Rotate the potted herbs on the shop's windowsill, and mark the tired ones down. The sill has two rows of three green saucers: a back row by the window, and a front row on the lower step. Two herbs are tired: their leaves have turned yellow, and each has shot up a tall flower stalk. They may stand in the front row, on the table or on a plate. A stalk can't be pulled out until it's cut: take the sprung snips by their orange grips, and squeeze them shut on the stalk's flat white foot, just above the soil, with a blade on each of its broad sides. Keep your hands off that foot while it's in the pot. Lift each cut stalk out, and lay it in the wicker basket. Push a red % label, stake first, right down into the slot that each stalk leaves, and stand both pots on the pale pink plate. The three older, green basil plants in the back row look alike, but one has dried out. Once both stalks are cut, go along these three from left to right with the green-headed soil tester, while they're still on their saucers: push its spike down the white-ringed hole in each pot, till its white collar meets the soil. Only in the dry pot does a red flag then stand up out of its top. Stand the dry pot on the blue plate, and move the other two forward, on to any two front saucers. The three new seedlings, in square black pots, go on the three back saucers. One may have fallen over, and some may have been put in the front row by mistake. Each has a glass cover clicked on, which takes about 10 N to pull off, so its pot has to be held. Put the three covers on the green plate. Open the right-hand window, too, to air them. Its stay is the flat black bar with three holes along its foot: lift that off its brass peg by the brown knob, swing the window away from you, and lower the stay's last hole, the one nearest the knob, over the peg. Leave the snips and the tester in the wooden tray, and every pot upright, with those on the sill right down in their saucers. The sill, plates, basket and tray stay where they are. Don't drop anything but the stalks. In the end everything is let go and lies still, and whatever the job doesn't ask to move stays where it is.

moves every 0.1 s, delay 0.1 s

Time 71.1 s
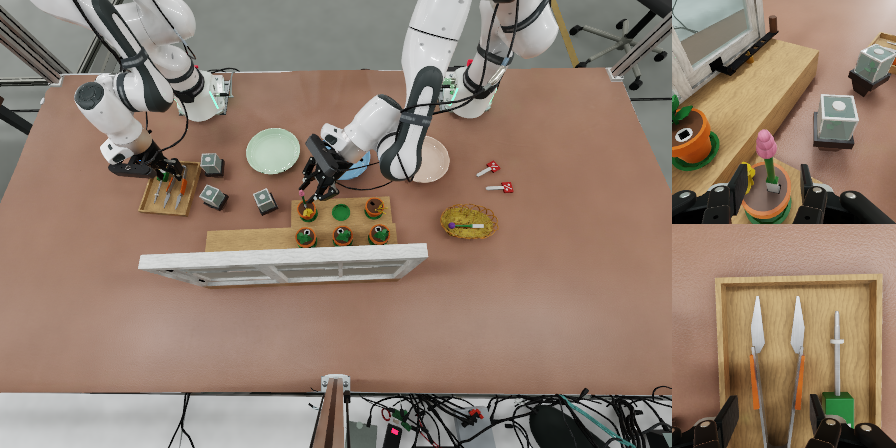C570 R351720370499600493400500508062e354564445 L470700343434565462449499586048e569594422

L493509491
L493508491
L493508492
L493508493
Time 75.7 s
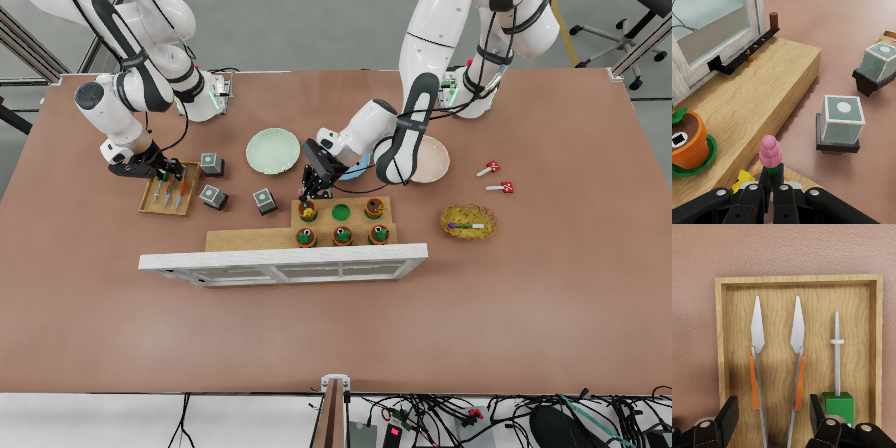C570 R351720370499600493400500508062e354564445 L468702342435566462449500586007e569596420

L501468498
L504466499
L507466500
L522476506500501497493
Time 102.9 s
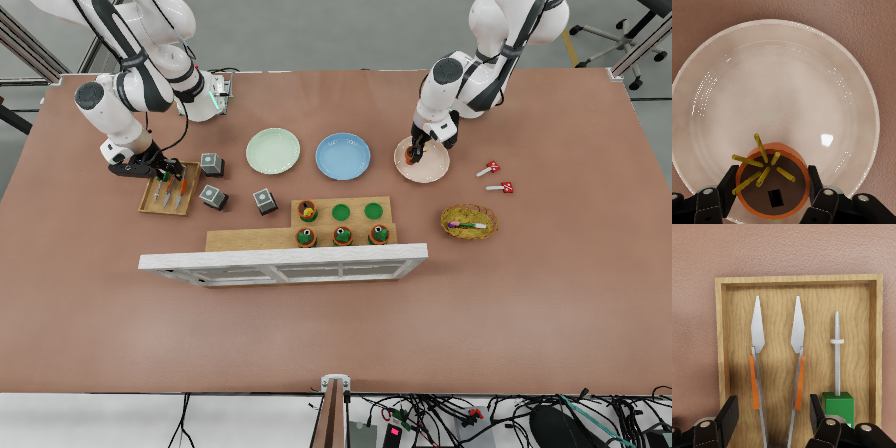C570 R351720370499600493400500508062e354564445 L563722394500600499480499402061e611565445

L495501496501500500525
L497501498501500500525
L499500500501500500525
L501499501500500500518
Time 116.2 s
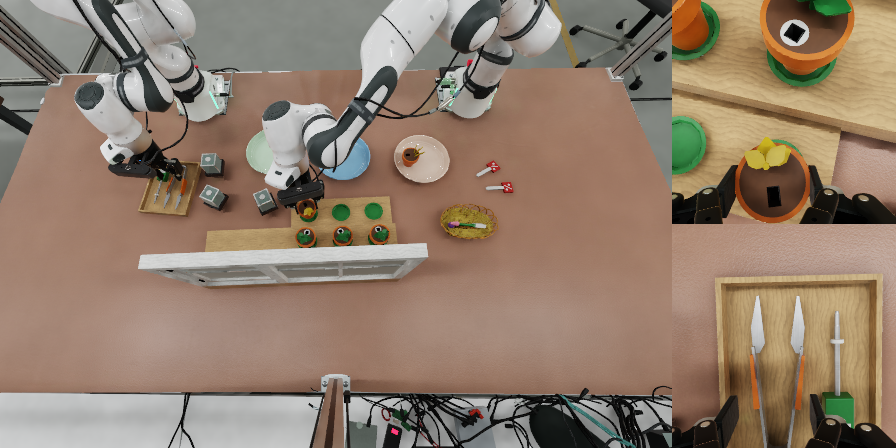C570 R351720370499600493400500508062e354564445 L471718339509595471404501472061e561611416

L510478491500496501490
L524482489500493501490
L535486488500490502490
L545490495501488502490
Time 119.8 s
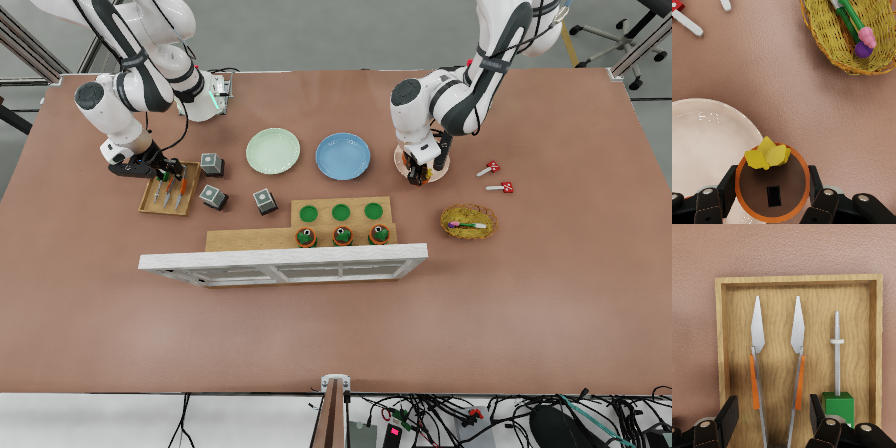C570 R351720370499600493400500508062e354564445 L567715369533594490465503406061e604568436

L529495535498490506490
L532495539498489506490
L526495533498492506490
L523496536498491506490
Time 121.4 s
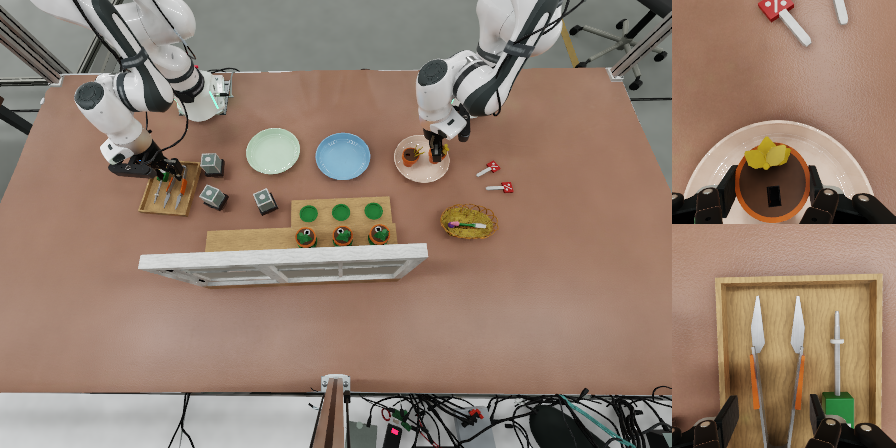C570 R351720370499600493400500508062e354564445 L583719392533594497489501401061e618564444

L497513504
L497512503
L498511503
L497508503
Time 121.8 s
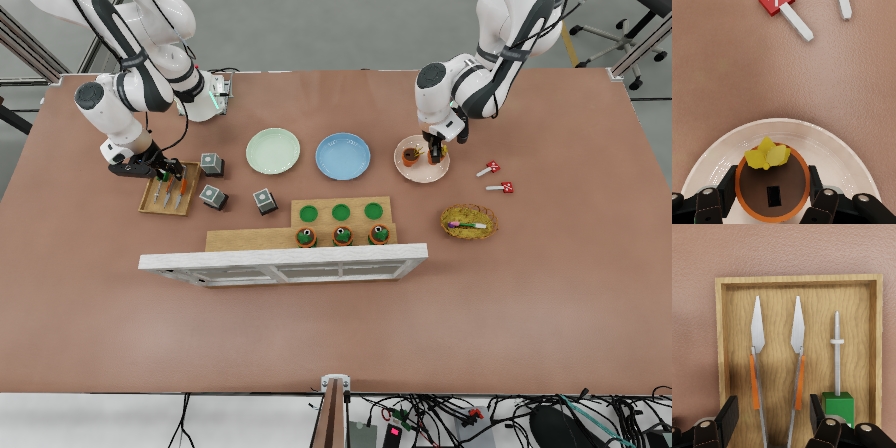C570 R351720370499600493400500508062e354564445 L583721392533594497490501401061e615565443

L497506502499500503490
L497504502499500503490
L497504502499500503490
L497503502498500503490
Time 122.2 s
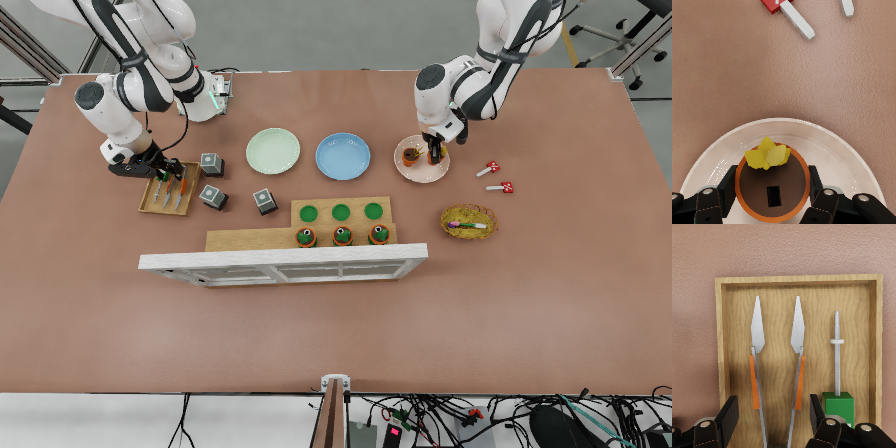C570 R351720370499600493400500508062e354564445 L583722393533594498489501401061e614565442

L497503502498500503490
L498503503499500502517
L500502503500500501517
L500501502500500501517
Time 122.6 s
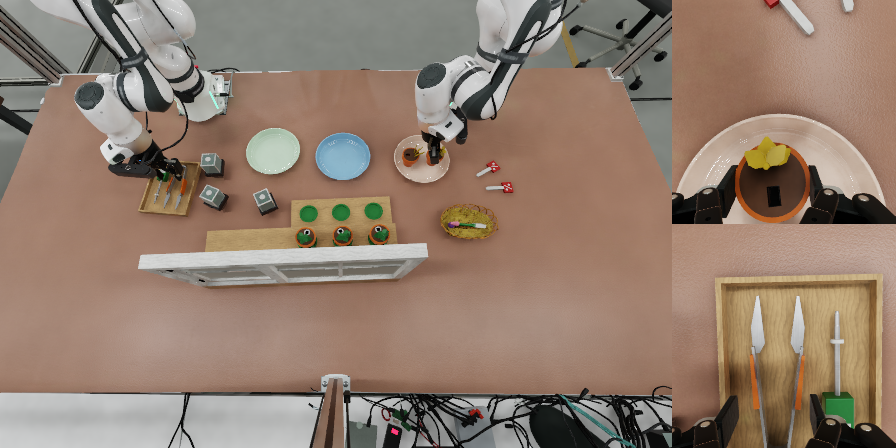C570 R351720370499600493400500508062e354564445 L582723393531595496489500401064e614565442

L500500501500500501511
hold
hold
hold
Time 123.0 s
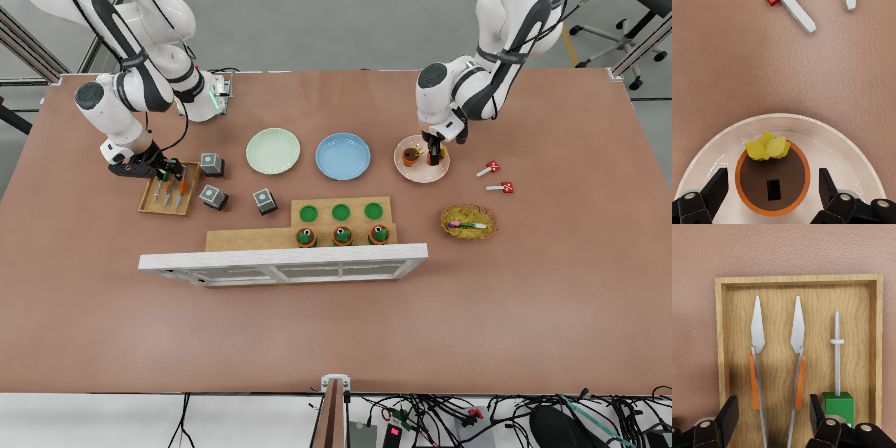C570 R351720370499600493400500508062e354564445 L582723393530595496490500401078e615565443

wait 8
L498492500
L495485501
L493476501
L491469502
L491464503
L489462504
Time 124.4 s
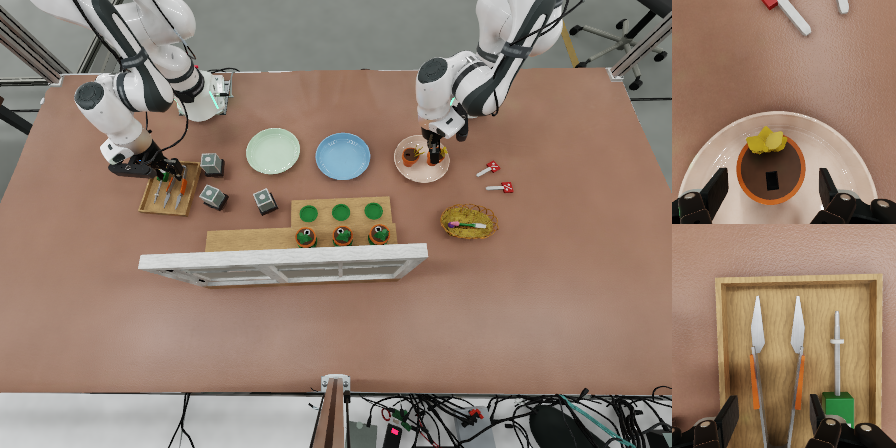C570 R351720370499600493400500508062e354564445 L581719392530595495489498401078e618564445

L497464506507498501500
L505467507512496502500
L519473506518494504500
L529478504522491507500
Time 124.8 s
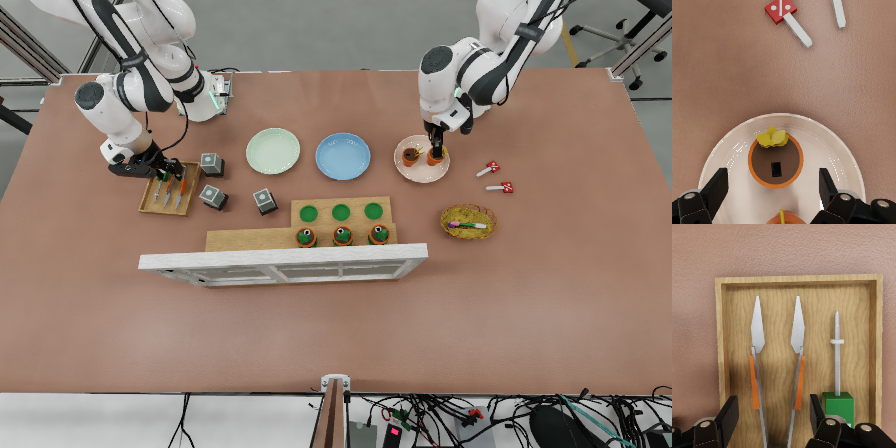C570 R351720370499600493400500508062e354564445 L581710393530596500492502400078e626564450

L536484502523490511495
L539486502523489515495
L538488503521488518493
L536489504519488520500
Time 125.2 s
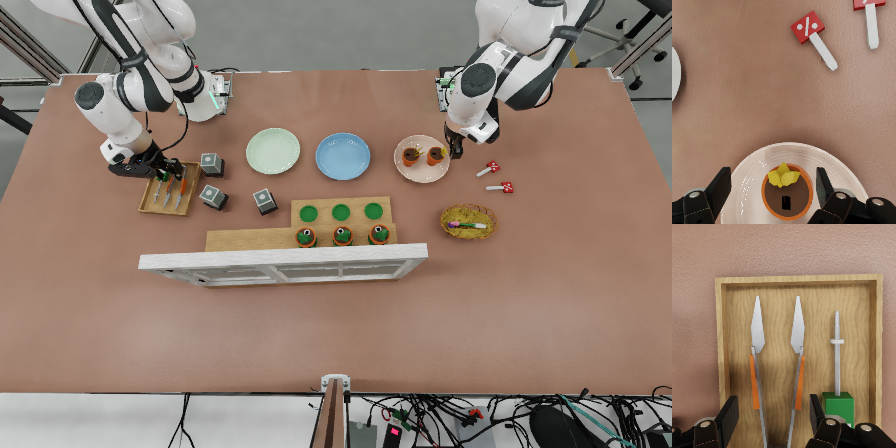C570 R351720370499600493400500508062e354564445 L593706393519596522501523403073e633564452

L534491503515487523500
L533492502512487524500
L532494502509487526500
L531495502506486527500
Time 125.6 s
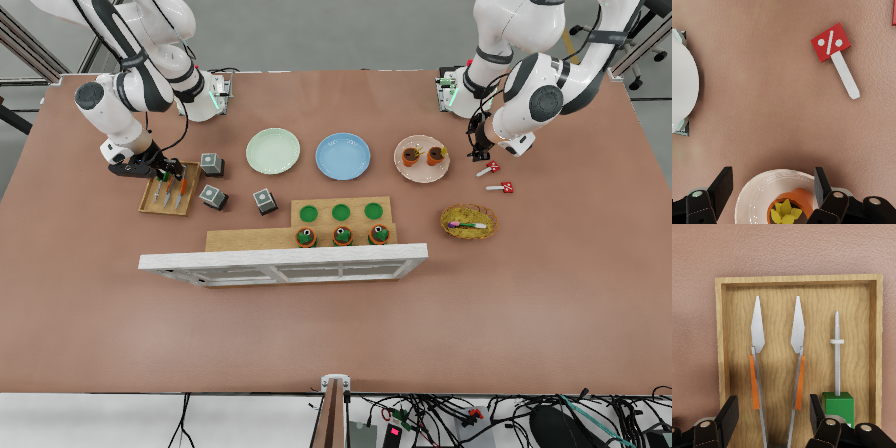C570 R351720370499600493400500508062e354564445 L606706393496593537507537407071e640565453

L530498502502486527494
L528500501499485527494
L526502500495484526493
L525505498491484525500
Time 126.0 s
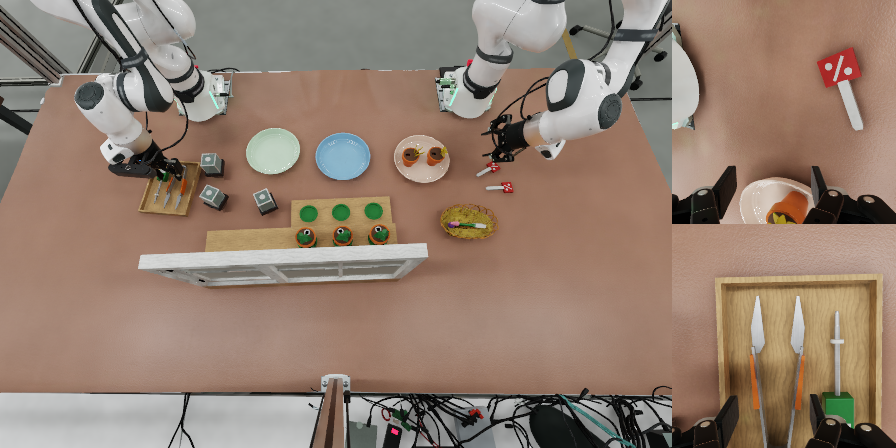C570 R351720370499600493400500508062e354564445 L619707393469588536510541409065e646566456

L525508495487483522500
L524510493485482521500
L523512492482481518500
L523514491481481516500
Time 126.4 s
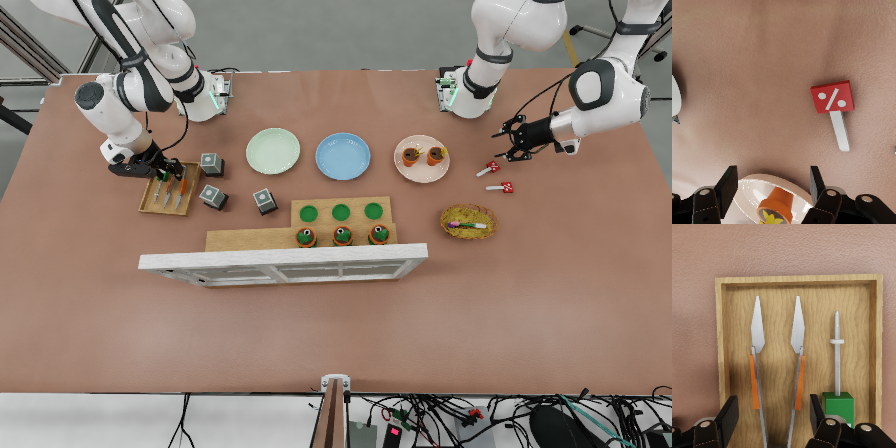C570 R351720370499600493400500508062e354564445 L629711393447582520517534407064e651568460

L522515490480481513500e525513523
L519514489480482511500e526515524
L513510488484485508500
L510509488486487506500
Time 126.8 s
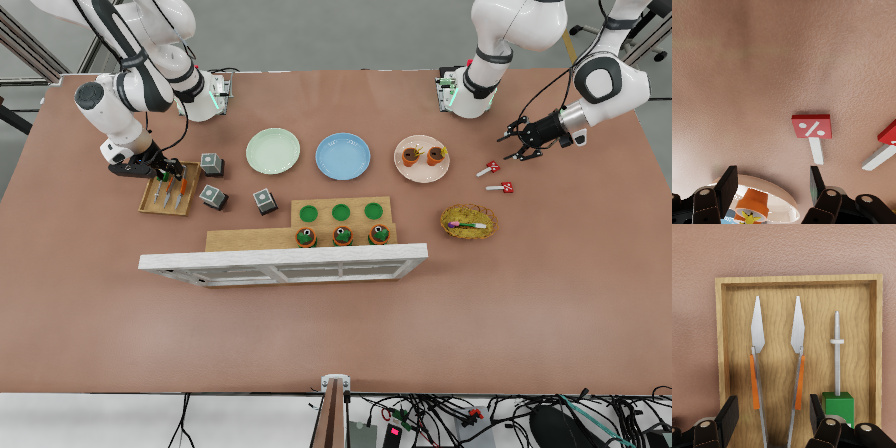C570 R351720370499600493400500508062e354564445 L637717394437577496530520407064e657571466

L509507486487489504500
L509507486488490503500
L509507487489491502500
L509506488491491502500
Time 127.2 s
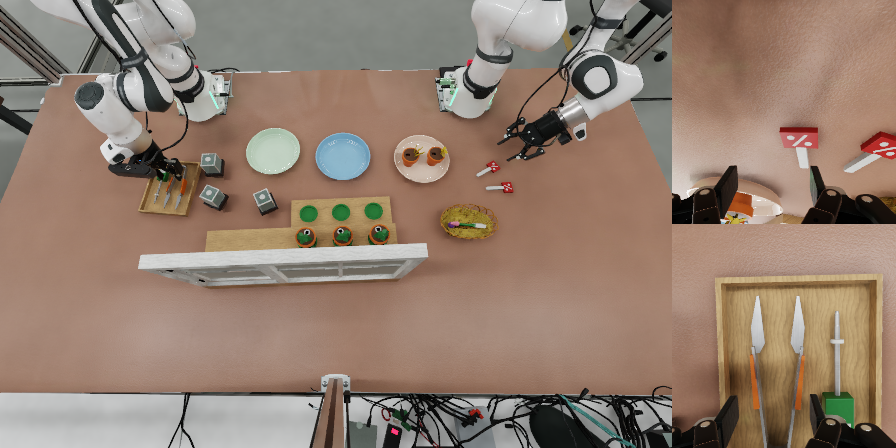C570 R351720370499600493400500508062e354564445 L640720393436574482538510408064e662575471

L507504489493493501500
L508504489493493501500
L509505490493493500500
L510506491492493500500
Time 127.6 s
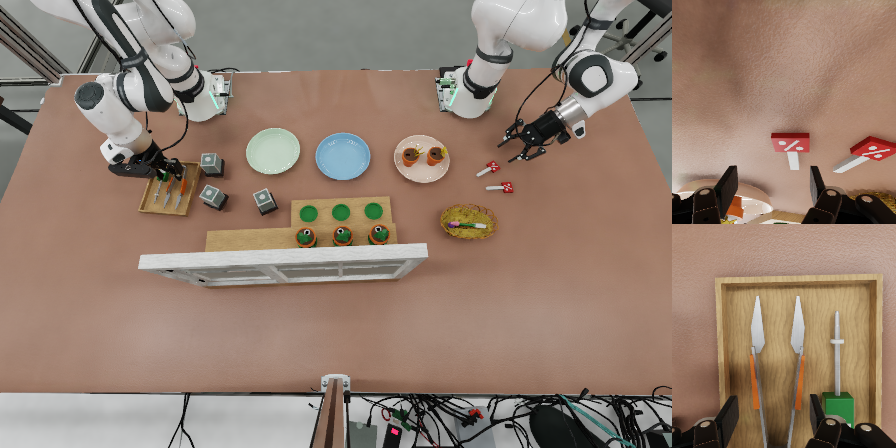C570 R351720370499600493400500508062e354564445 L641722392436573474543505410064e665577475

L508505491494494501500
L506502491495495501500e508506502
L505501491497496501500e505503498
L505501492498497500500
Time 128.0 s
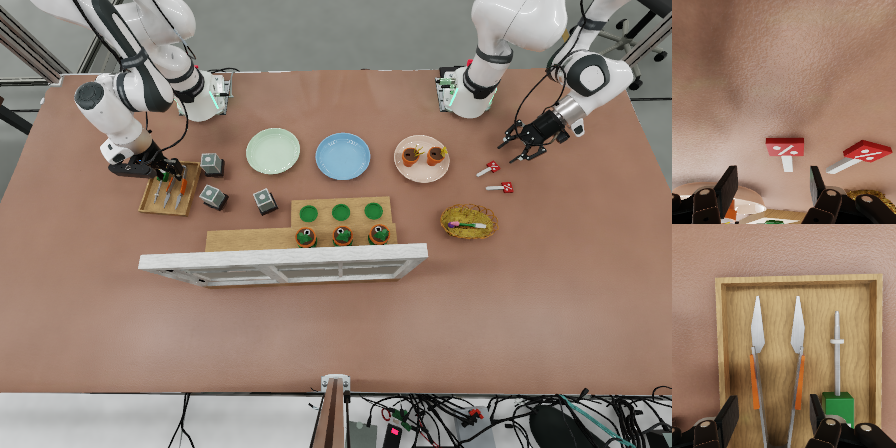C570 R351720370499600493400500508062e354564445 L642722392437571468546502411064e667579478

L506502494
L507502494
L506502496
L505501497
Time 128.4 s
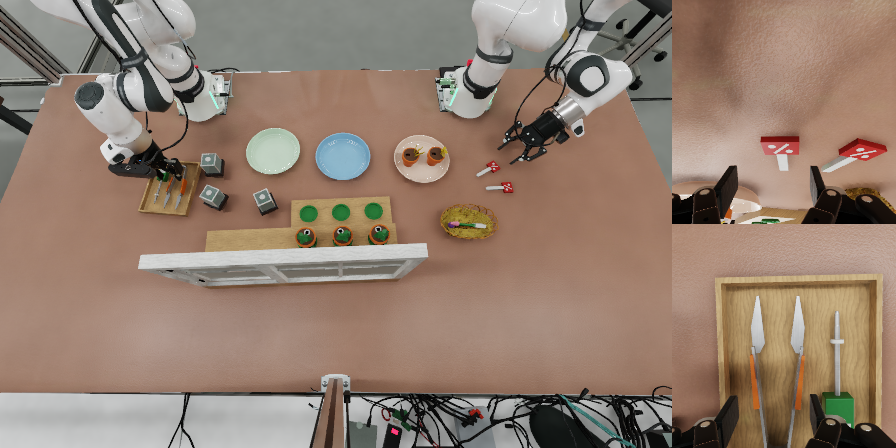C570 R351720370499600493400500508062e354564445 L642723391437570467548501412064e667579477

L505500498
L504500499
L503500499
hold
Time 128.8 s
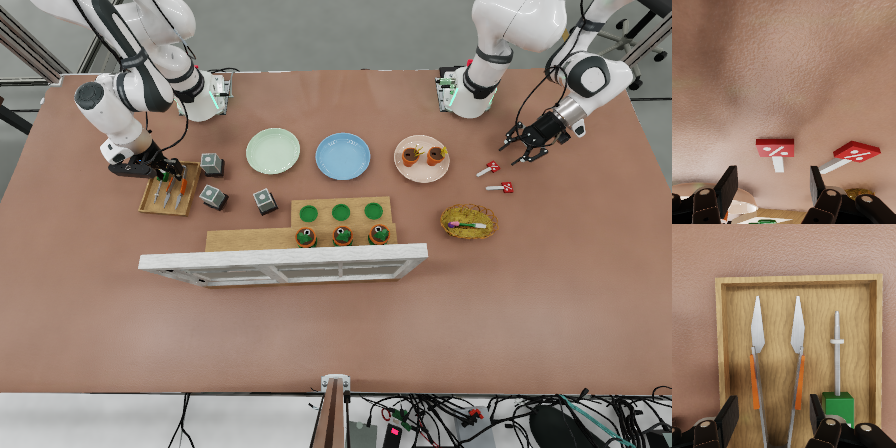C570 R351720370499600493400500508062e354564445 L643723390438570466549500413064e667580477

hold
hold
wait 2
L493506498
L488511496500499500500
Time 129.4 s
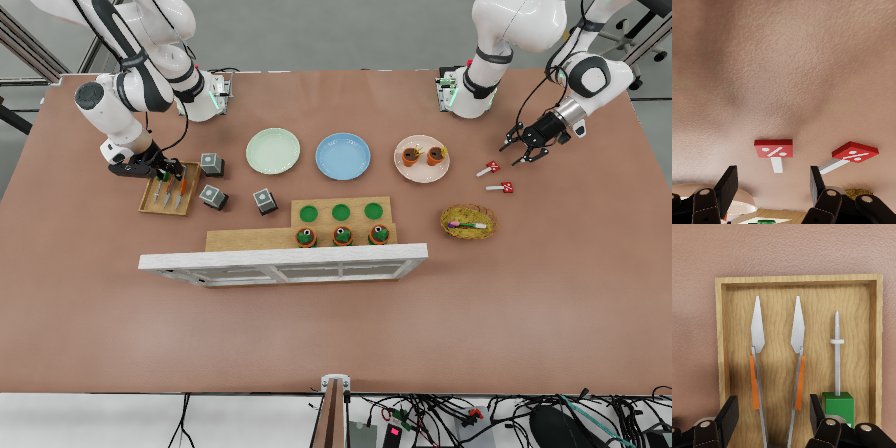C570 R351720370499600493400500508062e354564445 L643723390438571466548500413064e668580476

L486515494
L484514492
L485512492499498501500
L487509492498497501500
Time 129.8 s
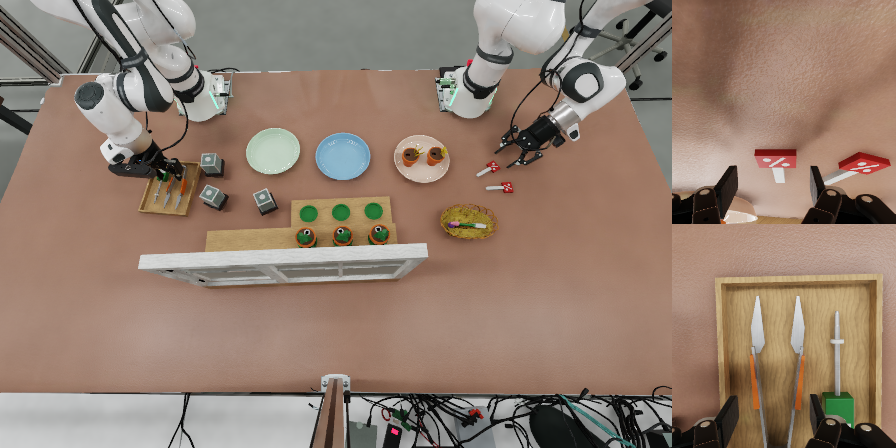C570 R351720370499600493400500508062e354564445 L641727389438571467548501412064e672582473

L489507493498497501500
L489506493
L490506494
L491505494
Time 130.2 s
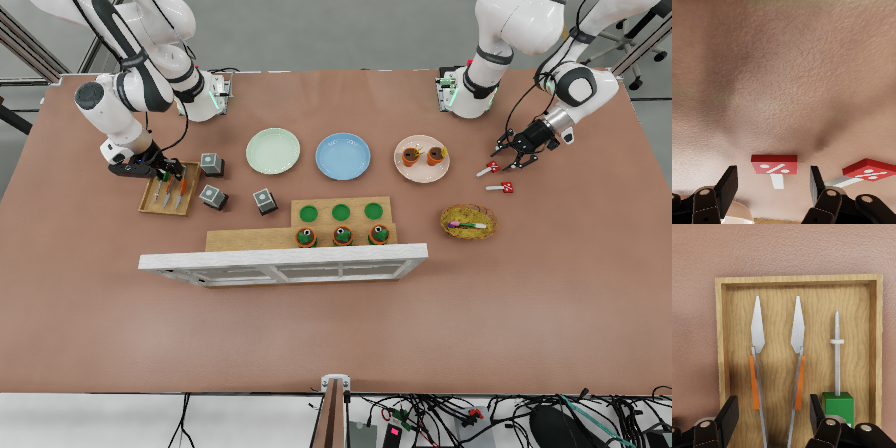C570 R351720370499600493400500508062e354564445 L638730388438571466550501413064e676585472

L492505495e509507495
L494503496e506505497
L496502497
L498501498
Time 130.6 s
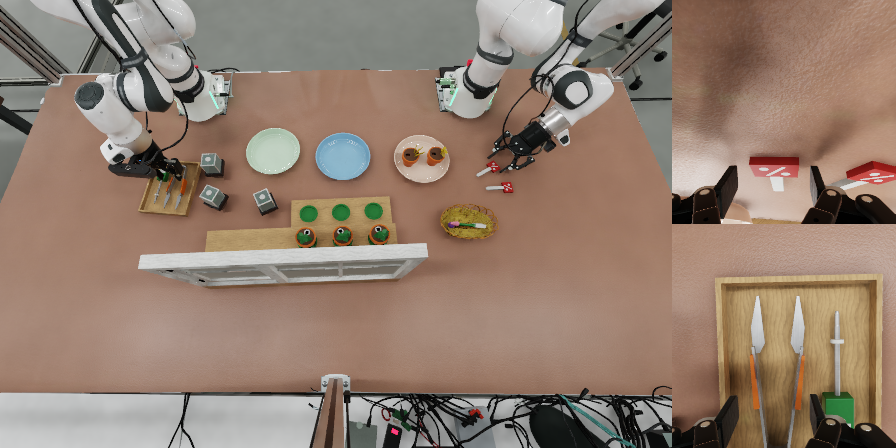C570 R351720370499600493400500508062e354564445 L636731387438570465550501413064e678586470

L499500498
L499500498
L499500498
L499500498
L498500498
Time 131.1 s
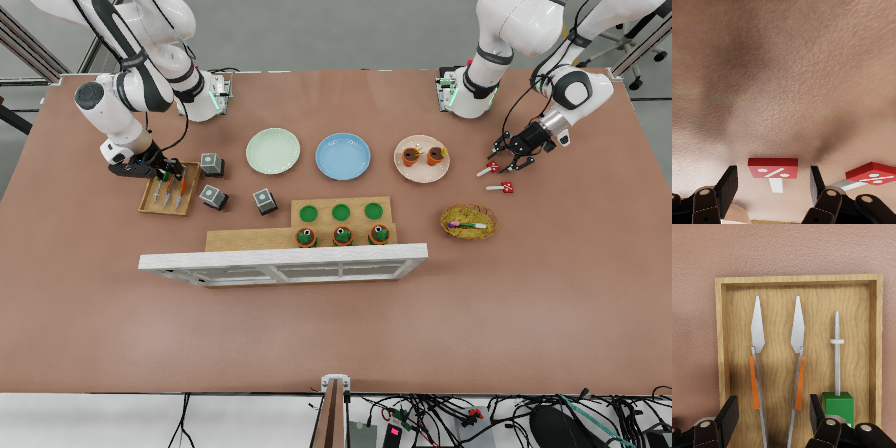C570 R351720370499600493400500508062e354564445 L637731387438571465550501414064e679586470

L498499499
hold
hold
hold
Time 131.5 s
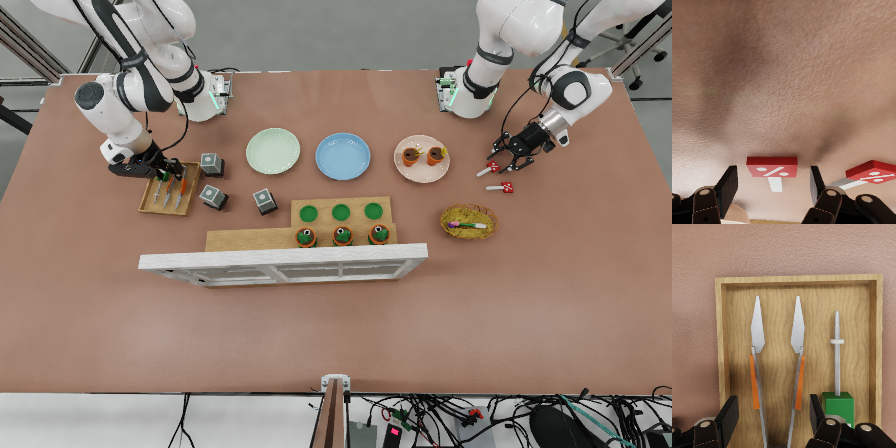C570 R351720370499600493400500508062e354564445 L636731386438570464551500414064e679587470

hold
L501500501500500500466
L501500501500500500466
L501500501500500500466
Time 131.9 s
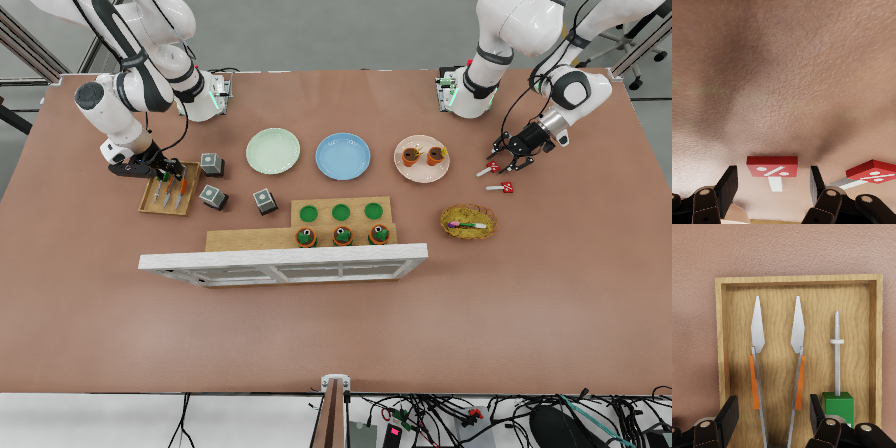C570 R351720370499600493400500508062e354564445 L636731386438570464550500414056e679587470

L501500501500500500481
L500500501500500500491
L500500501500500500491
L500500500500500500491
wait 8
L500491500
L500482500
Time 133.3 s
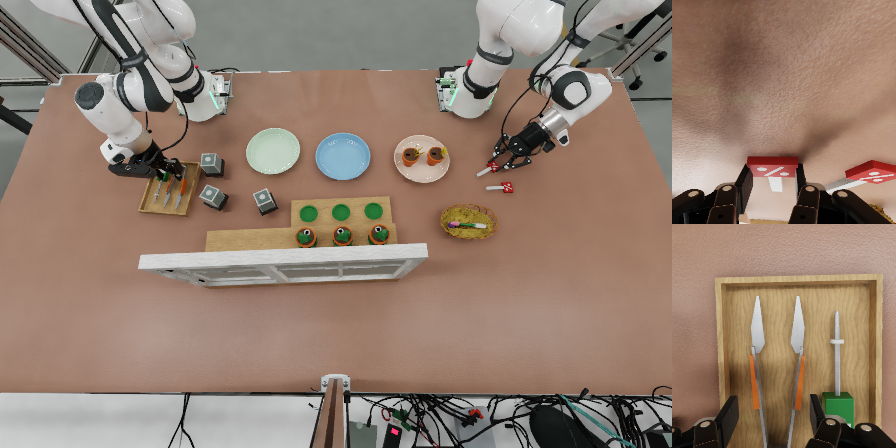C570 R351720370499600493400500508062e354564445 L636731386439570464551500414039e679587471

L499472497503499498490
L498467497508497497490
L495463496516494493490
L491464497523492490490
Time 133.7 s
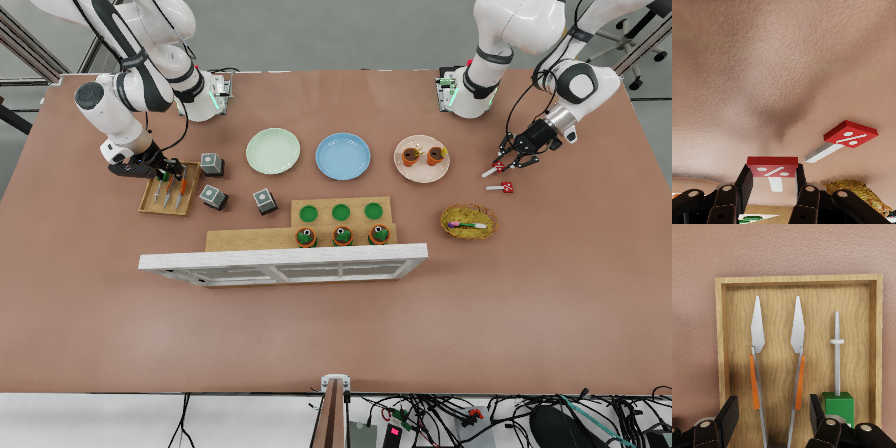C570 R351720370499600493400500508062e354564445 L636721380440570460554497416039e672583476

L484466499529490488490e413449485
L478467499532489487490e413456487
L470469498534487486490e418465490
L463468497534486485490e426473492
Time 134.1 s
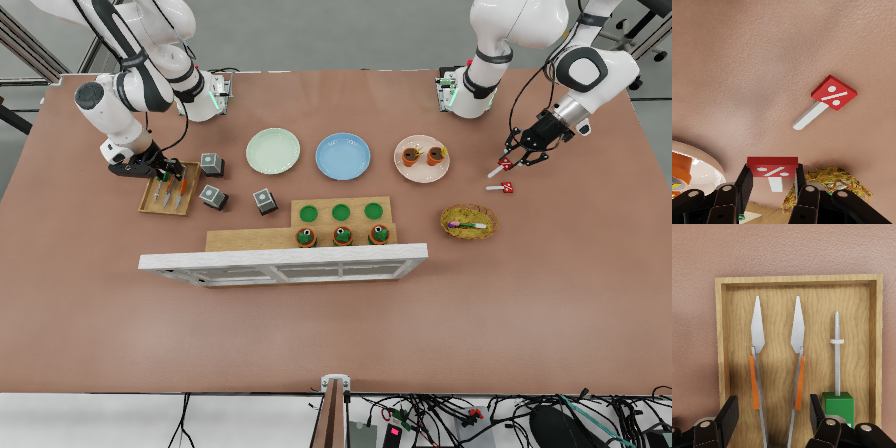C570 R351720370499600493400500508062e354564445 L633709375450580467561505421039e655573477

L456470498534485484490e435480491
L452472498534485484490e444484487
L451475498532485484490e456487482
L452479499529487486490
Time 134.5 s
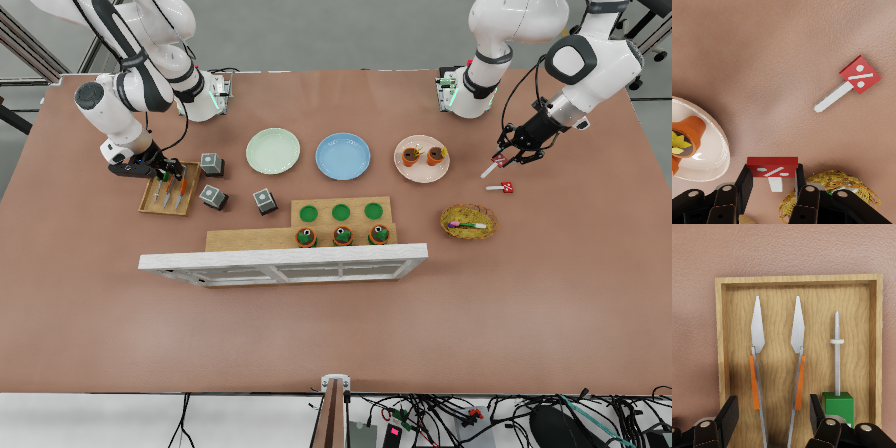C570 R351720370499600493400500508062e354564445 L621699372464592483572516433039e638568477

L466489502523490489490
L469495504522491490490
L468499505523491489490
L471501505521492490490
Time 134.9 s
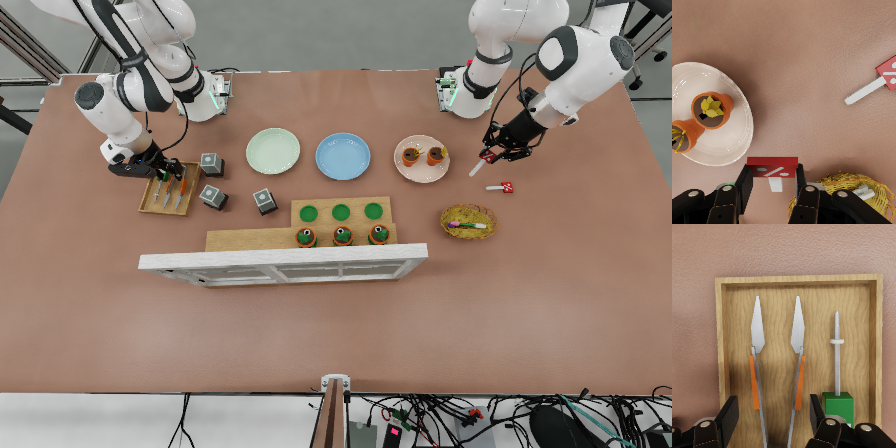C570 R351720370499600493400500508062e354564445 L608691371474597497581520445039e631566475

L465501504522492489490
L460502505523492488490
L465503505521493489490
L461504506522493488490
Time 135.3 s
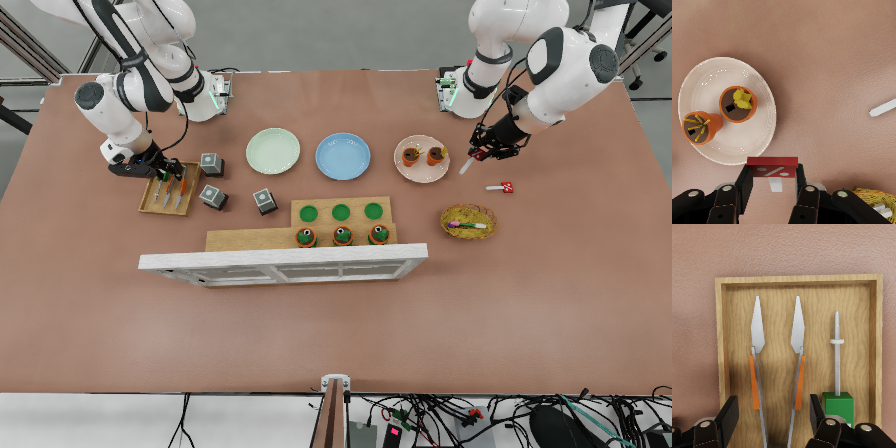C570 R351720370499600493400500508062e354564445 L598689371481598510587522457039e627564468

L458505508523492488490e456498448
L464505508521493489490e449501456
L460506511523492488490e420508462
L451506515525489489490e401518465
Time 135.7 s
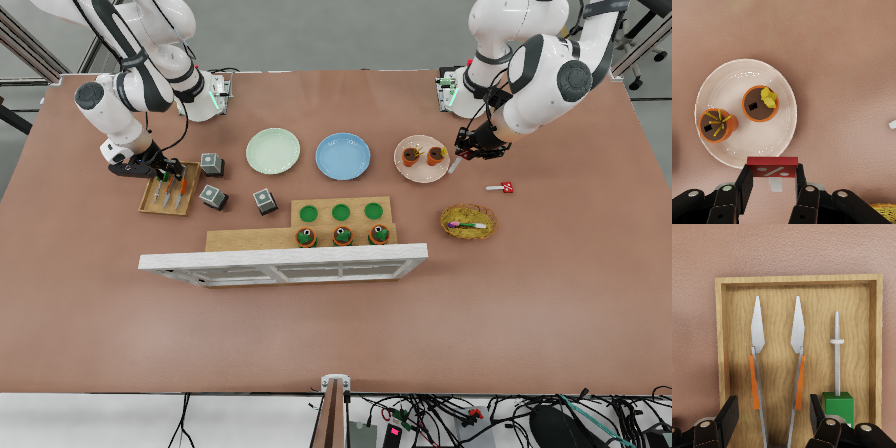C570 R351720370499600493400500508062e354564445 L590688371489597521592518465039e620564460

L452505517525489490490e400523471
L443508524528487489490e383537472
L435511531531485487490e366554475
L439513533530486487490e371558479
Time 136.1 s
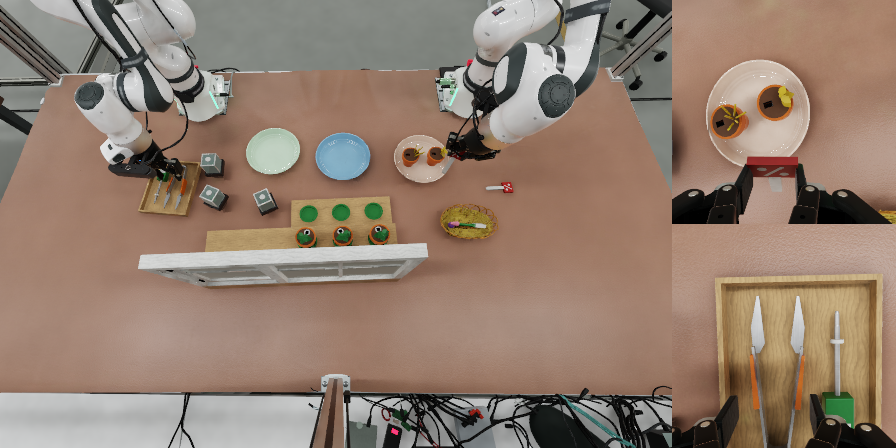C570 R351720370499600493400500508062e354564445 L583687370491595529594518472039e604566456

L439521541533485484490e359577483
L444529545533485482490e358593485
L455532542530488481490e371598488
L471532534524491481490e392597494
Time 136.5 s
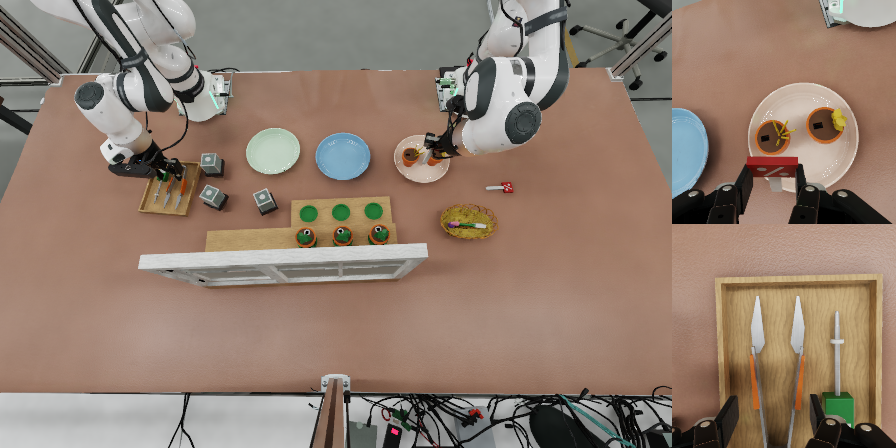C570 R351720370499600493400500508062e354564445 L567688378490586550597519487039e581577452

L483523525516494483490
L486510518510497487490
L483498516508498492490e465550510
L481491514507498496490e476538508
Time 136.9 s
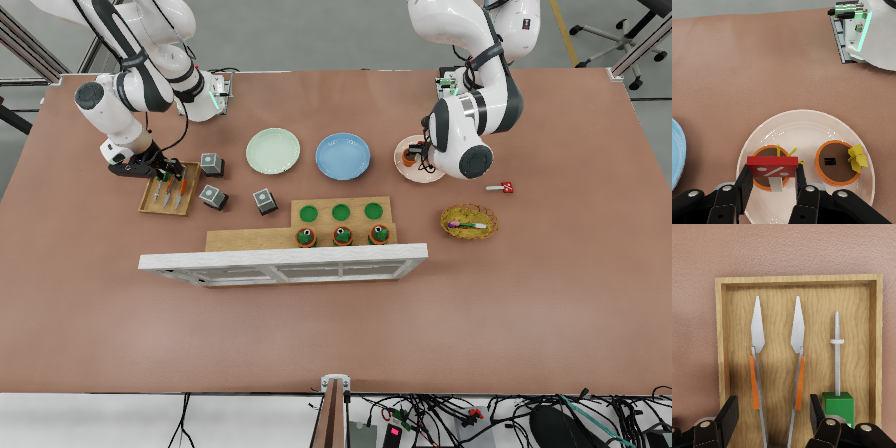C570 R351720370499600493400500508062e354564445 L564699386499577563600504497039e556599450

L482489513506498498490
L484489512506498498490
L485489512506498499490e485530506
L484490513506498499490e485533507
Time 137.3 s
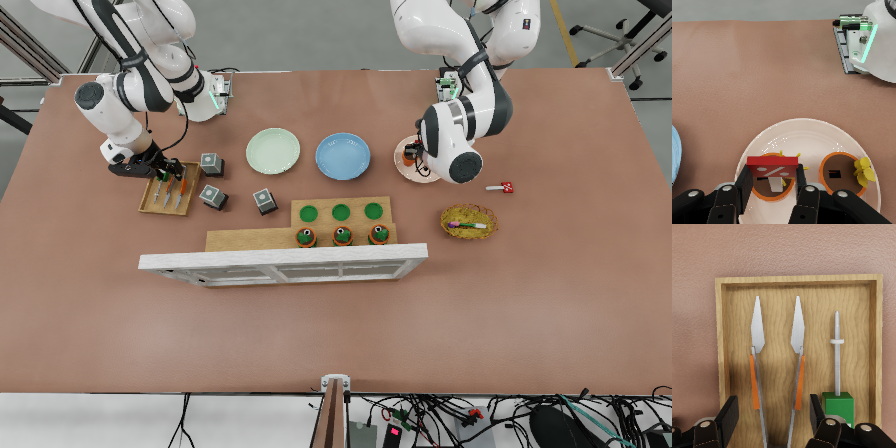C570 R351720370499600493400500508062e354564445 L562701388500574567600500500039e551608451

L486491511505499499490
L488491508503501498490
L488490507e491522508
L487487506e494515508
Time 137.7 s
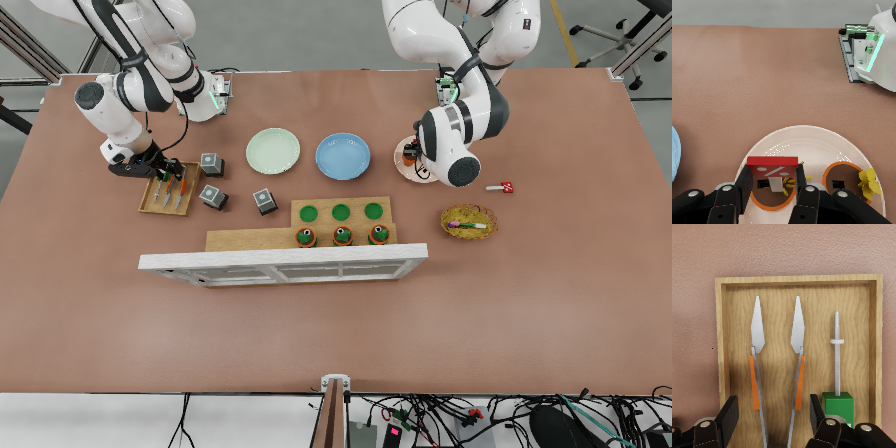C570 R351720370499600493400500508062e354564445 L562702390499572570600498503039e548614450

L487485506
L487485506502502502490
L488488506
L492492506
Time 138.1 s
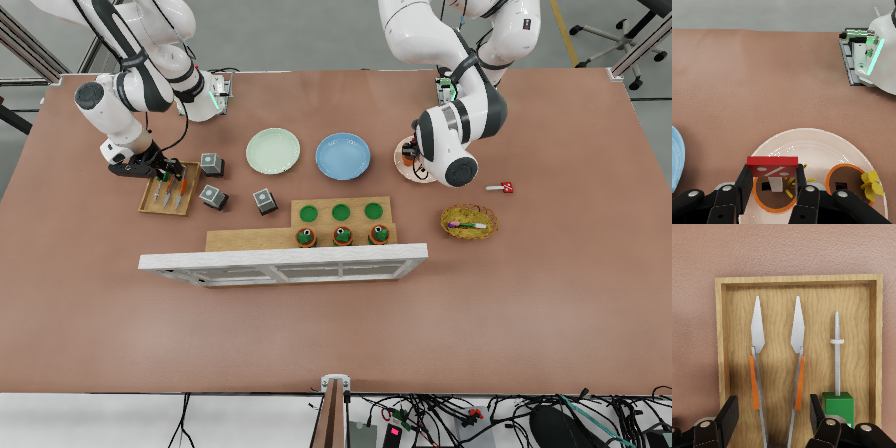C570 R351720370499600493400500508062e354564445 L560700390499571570600499502039e547617451

L496497505
L499500504
L501501502
L502501501
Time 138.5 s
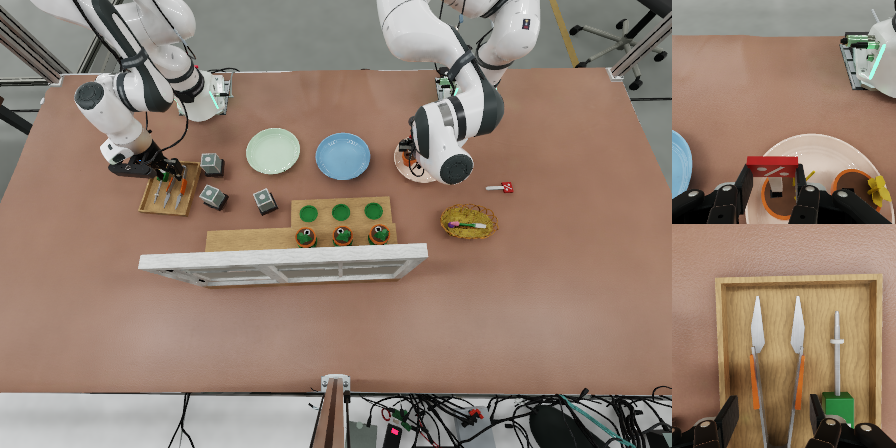C570 R351720370499600493400500508062e354564445 L558698391500571571600499501039e547617452

hold
hold
hold
hold
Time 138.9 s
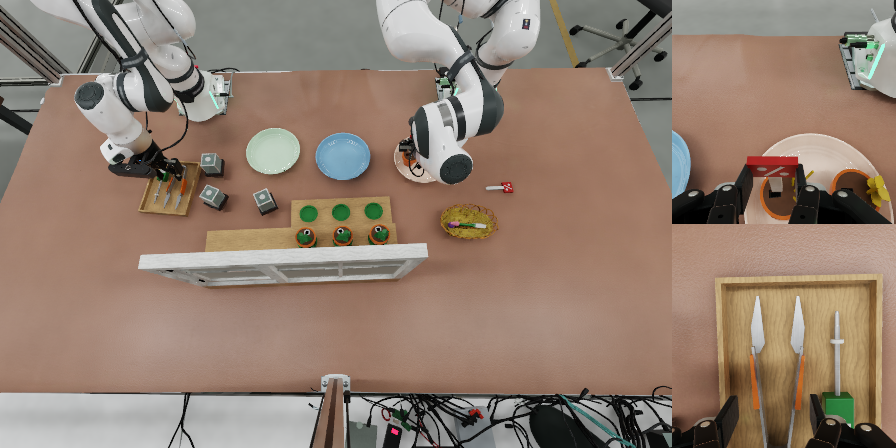C570 R351720370499600493400500508062e354564445 L559699391500571571600499501039e547618452

hold
hold
hold
L498503500500497500490
L497505499500493500490
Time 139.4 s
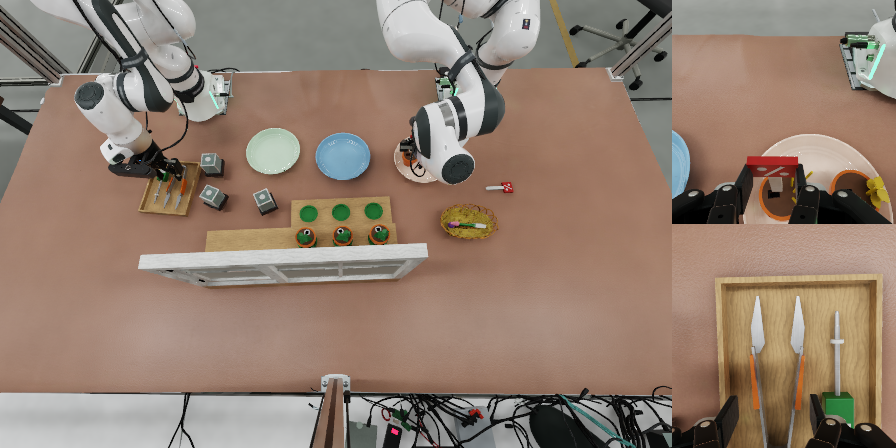C570 R351720370499600493400500508062e354564445 L559699392500571571600499501039e547618452

L497507499500492500490e493521500
L498508499500492499490e491529500
L500510498500494497490
L503510497499496496490
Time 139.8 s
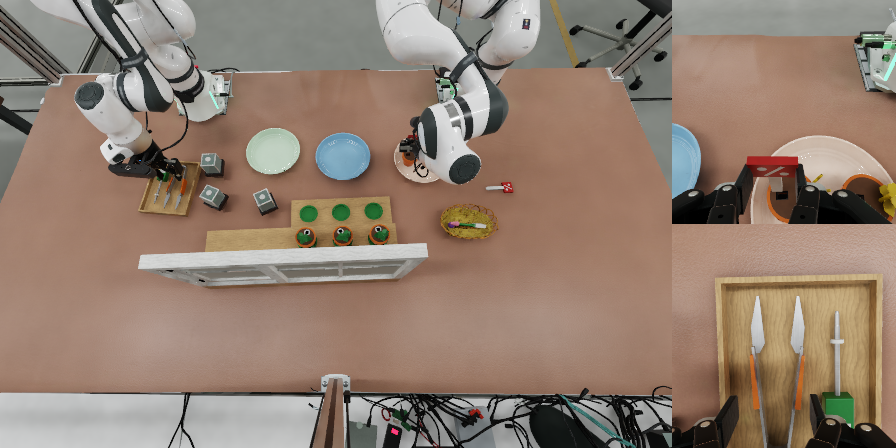C570 R351720370499600493400500508062e354564445 L557700392493570571600503508039e546620452

L503508498500498496490e494521500
L502503498500498497490e496514499
hold
hold
